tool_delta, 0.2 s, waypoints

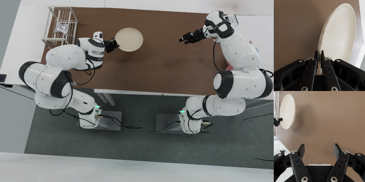R 336 980 680, -68 73 7, 73 66 18, 71. L -149 1060 697, 62 67 41, 54 -74 40, 8. Camera 1168, 0 95 30, 100 0 0

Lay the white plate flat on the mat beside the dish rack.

R474518466495501491501 L512482478497504499492
